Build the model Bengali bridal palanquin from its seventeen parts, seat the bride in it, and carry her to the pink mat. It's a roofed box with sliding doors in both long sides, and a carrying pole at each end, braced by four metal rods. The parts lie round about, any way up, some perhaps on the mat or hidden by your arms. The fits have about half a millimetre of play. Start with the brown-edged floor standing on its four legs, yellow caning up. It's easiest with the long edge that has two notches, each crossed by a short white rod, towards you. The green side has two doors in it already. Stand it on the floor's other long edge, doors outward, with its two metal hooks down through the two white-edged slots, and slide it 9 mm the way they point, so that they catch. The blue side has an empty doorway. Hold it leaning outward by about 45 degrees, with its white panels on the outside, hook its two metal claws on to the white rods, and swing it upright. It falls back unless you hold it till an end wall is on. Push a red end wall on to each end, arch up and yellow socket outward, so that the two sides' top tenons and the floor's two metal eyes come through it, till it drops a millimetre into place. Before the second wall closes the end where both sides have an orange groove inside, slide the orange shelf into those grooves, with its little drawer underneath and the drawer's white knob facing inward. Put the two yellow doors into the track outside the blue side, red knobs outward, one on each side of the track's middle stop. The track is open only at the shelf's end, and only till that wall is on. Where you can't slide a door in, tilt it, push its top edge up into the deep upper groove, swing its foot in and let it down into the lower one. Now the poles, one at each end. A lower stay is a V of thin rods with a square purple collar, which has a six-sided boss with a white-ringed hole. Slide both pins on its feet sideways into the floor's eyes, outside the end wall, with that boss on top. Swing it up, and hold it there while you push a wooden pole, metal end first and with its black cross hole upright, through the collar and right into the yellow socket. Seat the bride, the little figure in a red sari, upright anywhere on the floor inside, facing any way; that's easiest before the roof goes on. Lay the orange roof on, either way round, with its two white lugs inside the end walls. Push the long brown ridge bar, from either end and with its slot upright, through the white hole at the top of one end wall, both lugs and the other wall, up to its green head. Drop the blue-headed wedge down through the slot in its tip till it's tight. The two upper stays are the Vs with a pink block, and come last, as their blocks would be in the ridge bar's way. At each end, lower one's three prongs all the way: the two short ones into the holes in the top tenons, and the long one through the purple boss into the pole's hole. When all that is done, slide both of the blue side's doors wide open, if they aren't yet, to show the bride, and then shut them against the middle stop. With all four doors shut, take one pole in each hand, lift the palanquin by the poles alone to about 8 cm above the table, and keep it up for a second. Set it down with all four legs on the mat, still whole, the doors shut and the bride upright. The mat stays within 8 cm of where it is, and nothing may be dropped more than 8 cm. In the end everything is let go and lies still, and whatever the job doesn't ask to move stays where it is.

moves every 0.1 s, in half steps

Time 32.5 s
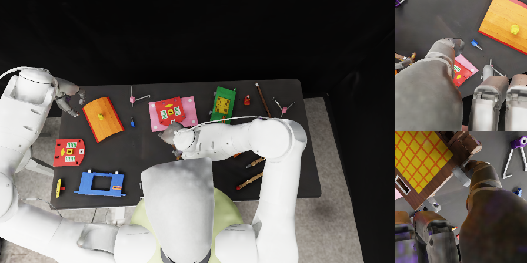C571 R480767329502600500557499418067e557666304 L396727351497596473496527596041e385665262

R493516495497500504500
R491522494497500506500
R491526494497500506500
R491526492497500504500
R495516495
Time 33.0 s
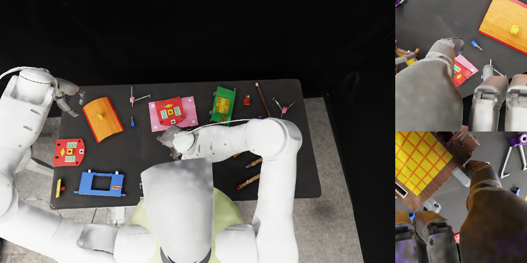C571 R478773327498600498557499418067e556670305 L396727351497596473496527596041e385665262

R496518497498500502500
R496524499497500504500
R494528497497500504500
R494528497497502504500
R496518497
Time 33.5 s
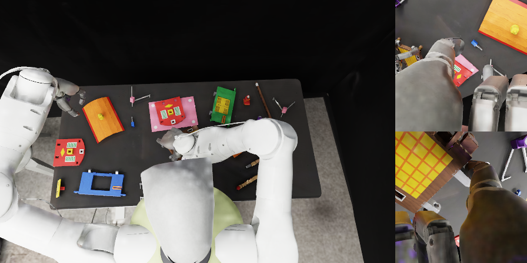C571 R476779326495600495557499418067e555676307 L396727351497596473496527596041e385665262

R498518500500500502500
R498522502499500504500
R498524500e507528505
R498522500497500504500e507528505
R500520502
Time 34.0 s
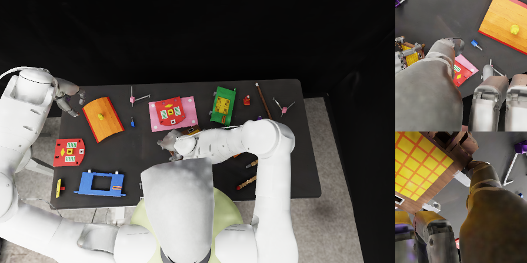C571 R476785325492599493557499418067e555681308 L396727351497596473496527596041e385665262

R500510502
R498510500
R498512502500500502500
R500514502e508520501
R500512502499500504500e510520502
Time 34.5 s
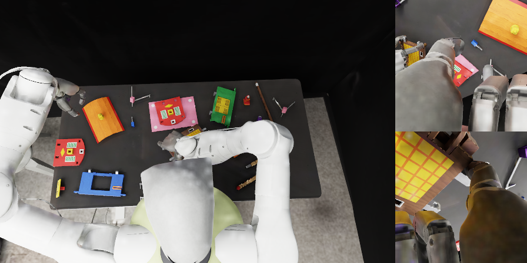C571 R476788325491599492557499418067e556685309 L396727351497596473496527596041e385665262

R500510502
R500510502
R500508502
R498506502
R498506500500500502500
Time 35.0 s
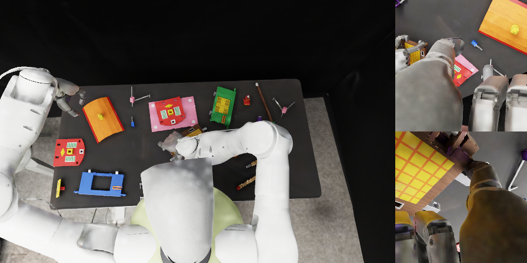C571 R476791325491599492557499418067e556687309 L396727351497596473496527596041e385665262

R498506500e510516502
R498506502e510516500
R498504502
R498504502498500502500
R498504502
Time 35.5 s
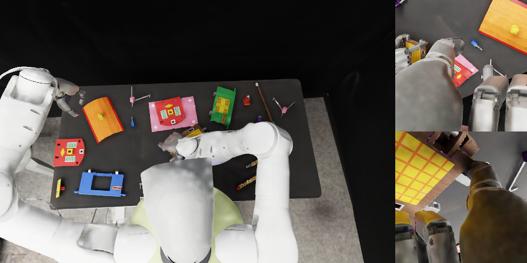C571 R476793325490599491557498418067e557690309 L396727351497596473496527596041e385665262

R498504500
R498506500
R498506502
R498506502
R498506500e508514499
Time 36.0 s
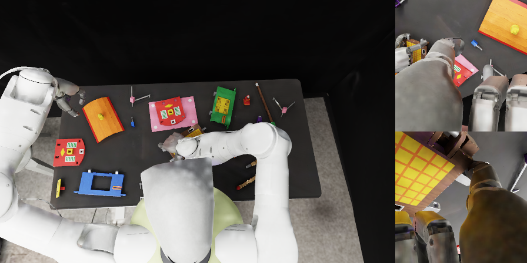C571 R476794325490599490557498418067e557692309 L396727351497596473496527596041e385665262

R498504500e510514500
hold
hold
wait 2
R496500499500500502490
R494500499
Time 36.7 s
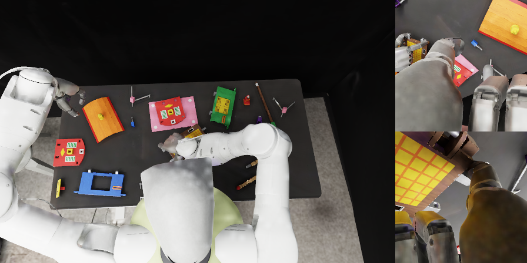C571 R475795325489599490557498418067e558693309 L396727351497596473496527596041e385665262

R492500497500496502490
R491500496
R494502497
R496504499
R498506500
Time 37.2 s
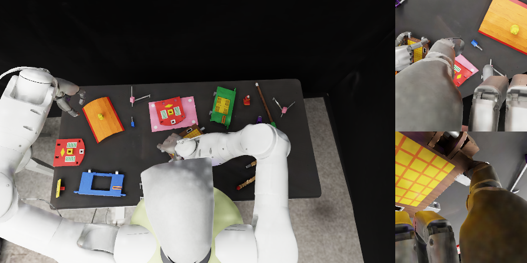C571 R474796325489599490558498419067e557694309 L396727351497596473496527596041e385665262

R498506500
Re508512499
Re508510499
hold
hold
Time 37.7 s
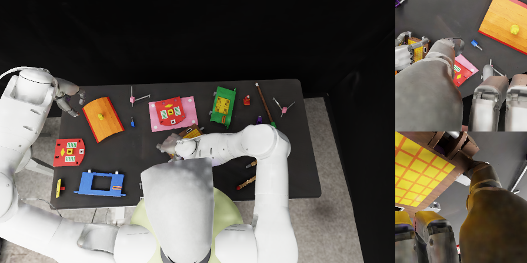C571 R474796325488599490559499419067e558696309 L396727351497596473496527596041e385665262

hold
R500502500500500500518
R500500500500500500518
R500500498500500500512
hold
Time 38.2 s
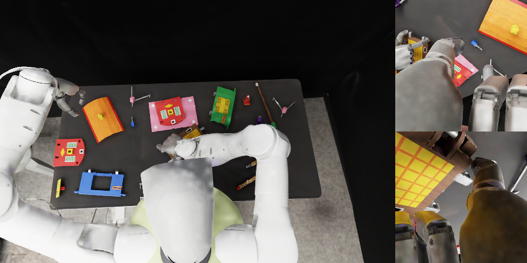C571 R474796324489599490559499419080e558695309 L396727351497596473496527596041e385665262

hold
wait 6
R506470503
R509442506
R514458513500504502500
R520484516500506502500
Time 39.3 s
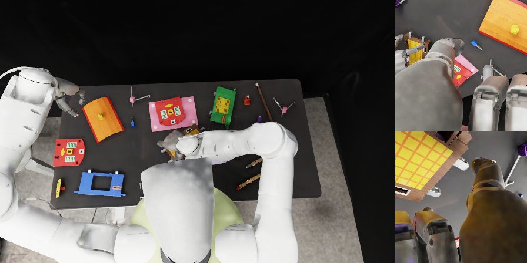C571 R476788326488599490557499418080e562690309 L396727351497596473496527596041e385665262

R524494516499508504500
R524494514499508504500
R522492514499508504500
R522492516501508504500
R516496511500506502500
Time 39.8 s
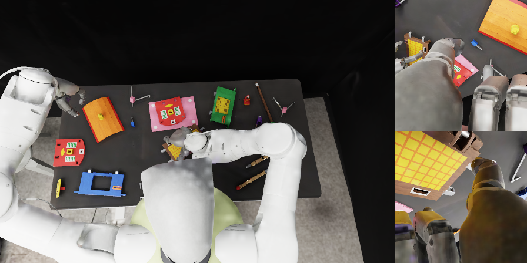C571 R482787330484598491552501415080e567689308 L396727351497596473496527596041e385665262

R518498511500506502500
R522500514499508504500e511492498
R524502516499508504500e511492498
R522502516499508504500
R524502516499508504500
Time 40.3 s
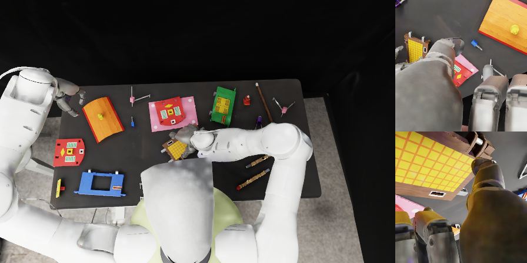C571 R488787334480598492545502411080e571688307 L396727351497596473496527596041e385665262

R524502516499508504500
R524502516499508504500
R522502514499508504500
R522500514499508504494
R524500516499508504494
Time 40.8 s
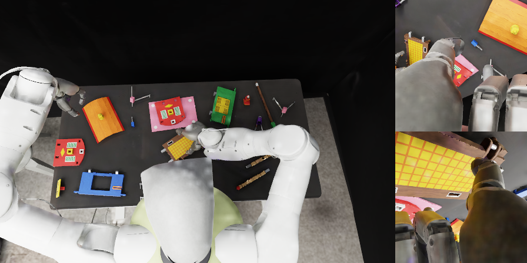C571 R494787338476597493539503408078e576689305 L396727351497596473496527596041e385665262

R524502516499508504500
R524502514499510504500
R524502514499510504500e509496495
R524502516501508504500e507496497
R521502518501508504500
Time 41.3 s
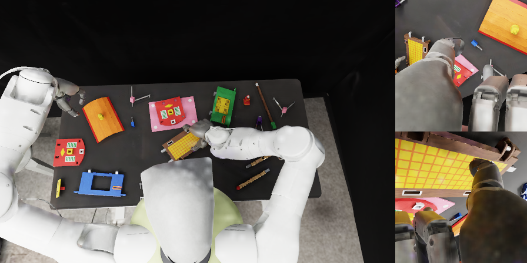C571 R500788342472596496531505405076e580689304 L396727351497596473496527596041e385665262

R522502516499508504500
R524502514499508504500
R524502514499508504500
R524502516499508504500
R524500516499508504500
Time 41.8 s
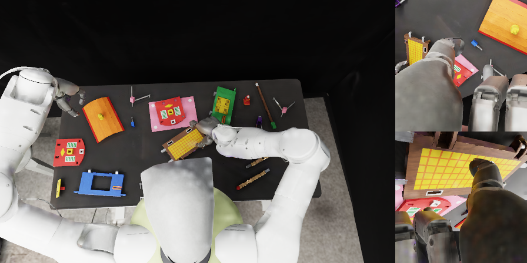C571 R506788346469595497524505403076e584690302 L396727351497596473496527596041e385665262

R524502514499508504500
R524502516499508504500
R522502516499508504500
R522502514499508504500
R522500514499508504494
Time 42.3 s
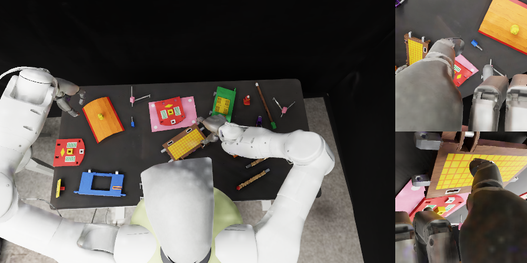C571 R512788350466594499517505402075e587691300 L396727351497596473496527596041e385665262

R524500516499510504494
R524502516501510504500
R522502516501508504500
R522502516499508504500
R524500516499508504500
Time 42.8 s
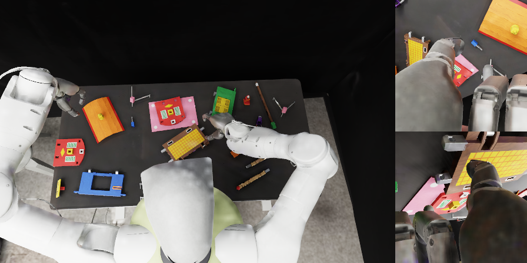C571 R518789354463593502508506401070e590693298 L396727351497596473496527596041e385665262

R524500516499508504500
R522500516499508504500
R522502514499508504500
R524502516499508504500
R524502516499508504500
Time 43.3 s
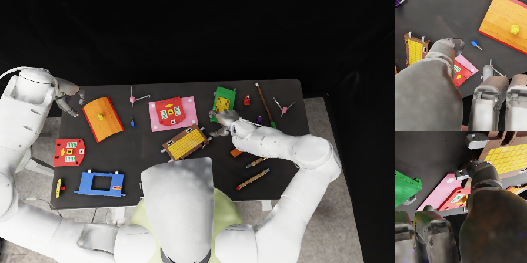C571 R524789359460591505501505400070e593694297 L396727351497596473496527596041e385665262

R522500516501508504500
R522500516501508504500
R524502516499508504500
R524502516499508504500
R522502514499508504500
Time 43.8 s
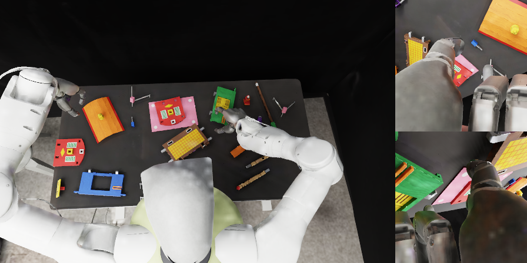C571 R530790363457590508493505400070e595695295 L396727351497596473496527596041e385665262

R511500508
R511500508500504502495
R514500511500506502495
R516502511500506502500
R515502509500506502500
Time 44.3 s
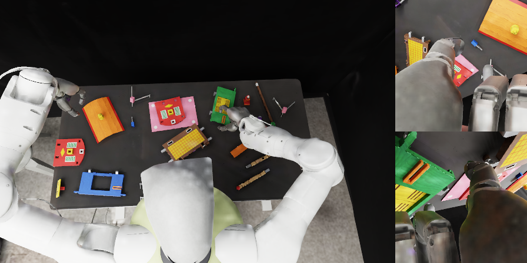C571 R534790365456589510488505401065e596696294 L396727351497596473496527596041e385665262

R513500508500506502500
R511500508502504502500
R511500508502504502500
R509500508
R509500506500502502500
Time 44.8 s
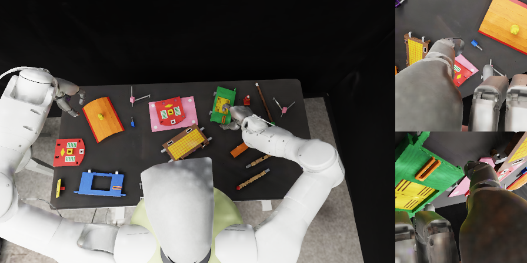C571 R537790367455589512485505401065e597697294 L396727351497596473496527596041e385665262

R507500505500504502500
R507502505
R505500505500502502500
R506500503
R506500503500502502500
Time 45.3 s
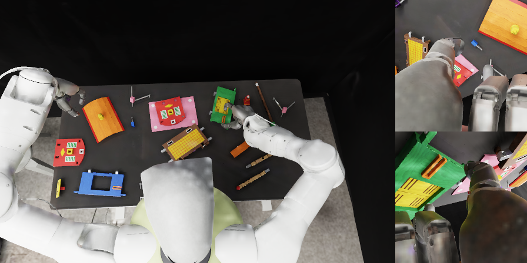C571 R538790369454588512482505402065e597697294 L396727351497596473496527596041e385665262

R506500503
R506500503
R506502503500502502500
R505502505
R505500505500504500500
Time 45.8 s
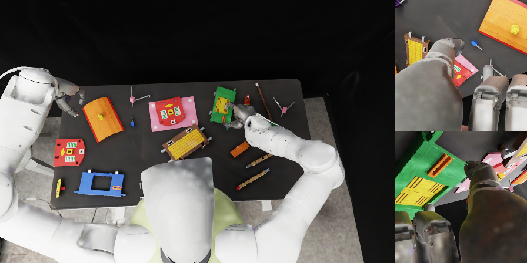C571 R540790370454588513481504402065e598698293 L396727351497596473496527596041e385665262

R506500503
R506500503
R504500503
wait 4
R498502500
R498506502
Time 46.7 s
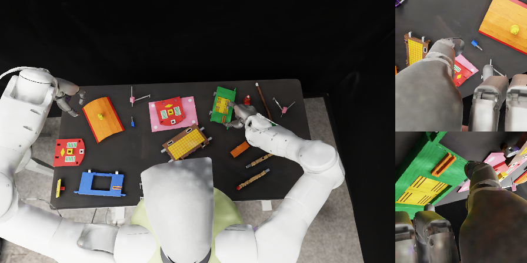C571 R541791370454588514480504402065e597698293 L396727351497596473496527596041e385665262

R496506501
R496506501
R496506501
R496506501
R496504501498502500500
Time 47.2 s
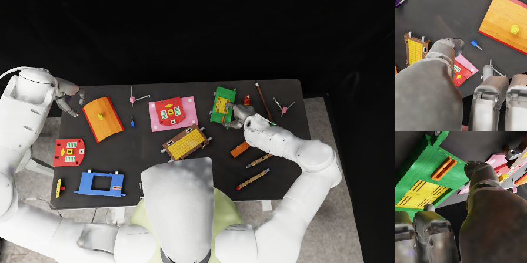C571 R540792370454588513479504402065e596699294 L396727351497596473496527596041e385665262

R496504501
R496506501
R498506500
R498504502500500498494
R496504501500500498494
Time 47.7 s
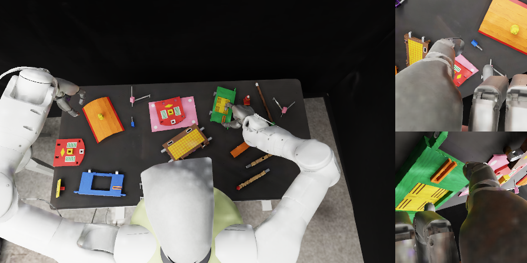C571 R539793371455588513479503402060e595700295 L396727351497596473496527596041e385665262

R496506501
R496506501
R496506501
R496506501
R496506501
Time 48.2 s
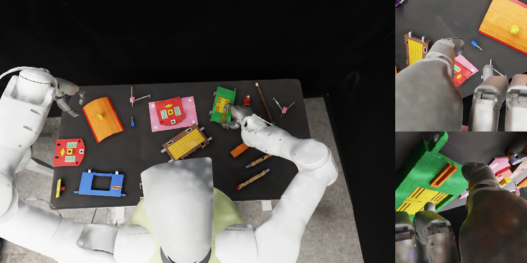C571 R538795371455588513479503402059e594701296 L396727351497596473496527596041e385665262

R496506501500500498500
R496506501
R498504502
R498504500
R498506500
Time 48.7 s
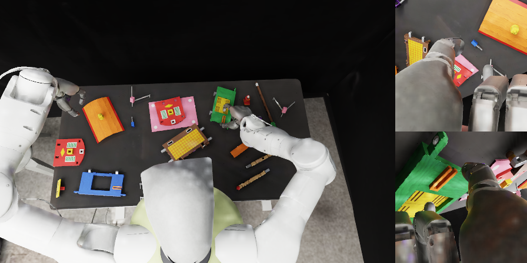C571 R537796371456589513479504402059e593702296 L396727351497596473496527596041e385665262

R498506502
R498506502
R498504502
R498506502
R498506502
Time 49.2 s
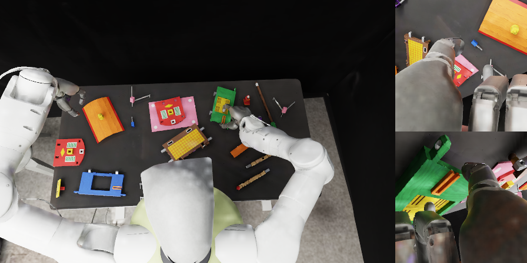C571 R537798371456589513479504402059e592703297 L396727351497596473496527596041e385665262

R498506500
R498504500
R498504502
R498504502
R498504500
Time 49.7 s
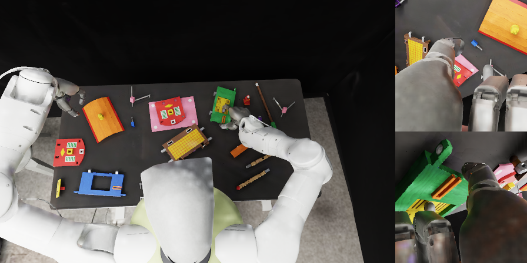C571 R536799371456589513479504402058e592704297 L396727351497596473496527596041e385665262

R500504500
hold
hold
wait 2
R500500500498500500496
R500500500496500501500
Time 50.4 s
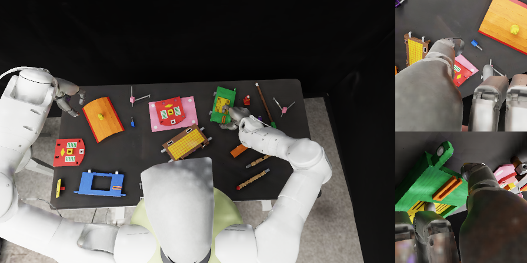C571 R536800371456589512479503402056e591704297 L396727351497596473496527596041e385665262

R500500500496500501460
R500502500498500502460
R502502498498500500460
R500500498498500500460
R500500498498500500460
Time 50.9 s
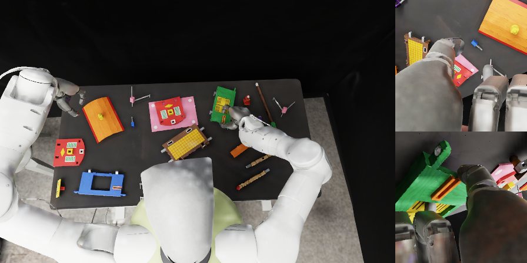C571 R536799371455589511479502402048e591704297 L396727351497596473496527596041e385665262

hold
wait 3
R500490500
R500480500
R500476502504500513490
R500476502506500523490
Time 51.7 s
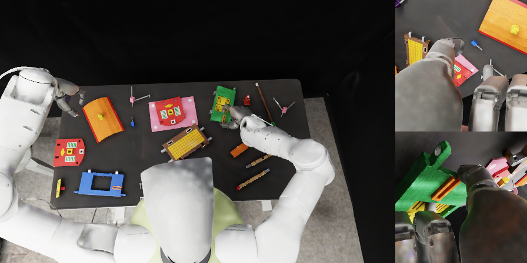C571 R536796371450586511479501402048e594703295 L396727351497596473496527596041e385665262

R502480502508502526490
R499480504507502528490
R500482502507500528490
R501482504507500528490
R501482504507500528490
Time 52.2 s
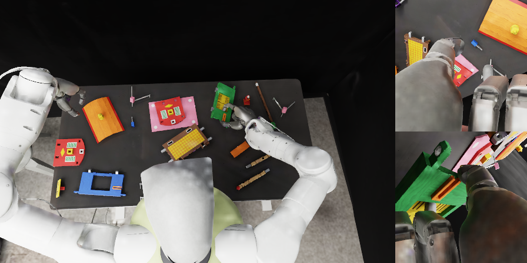C571 R536792371430569516479501402048e598709291 L396727351497596473496527596041e385665262

R500482502507500528490
R500482502507502528490
R500482502506502525490
R500488502503500515490
R500496502
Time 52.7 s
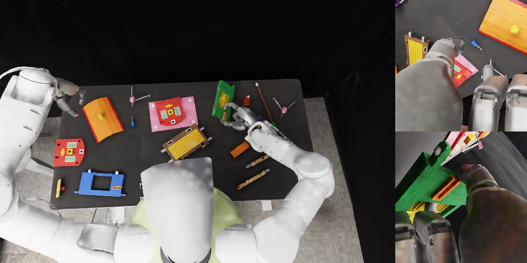C571 R536789371418554519478500402048e598714289 L396727351497596473496527596041e385665262

hold
R498496502
R498496502
R500496502
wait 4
R494490501499498504490
R488480500498498510490
